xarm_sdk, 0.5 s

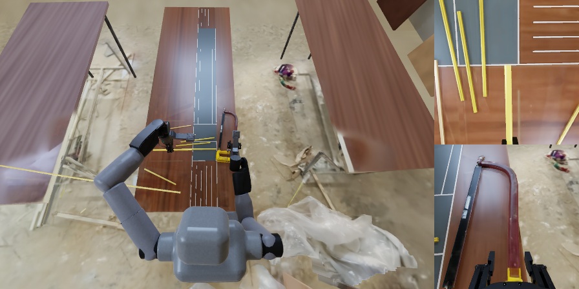R 591 -146 49, 77 -6 -64, -9 -100 -1, 43. L 509 240 128, 1 -1 -100, -100 -1 -1, 7. Camera 44 -15 1226, 41 -1 -91, -1 -100 1
right.set_servo_cartesian([590.9, -145.8, 49.3, -178.8, -50.1, -6.3])
right.set_gripper_position(515)
left.set_servo_cartesian([508.9, 239.7, 127.7, -179.7, -0.4, -89.1])
left.set_gripper_position(87)

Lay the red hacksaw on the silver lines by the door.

right.set_servo_cartesian([590.7, -148.1, 48.0, -179.4, -50.1, -5.9])
right.set_gripper_position(513)
left.set_servo_cartesian([508.8, 240.3, 127.0, -179.8, -0.3, -89.2])
left.set_gripper_position(0)
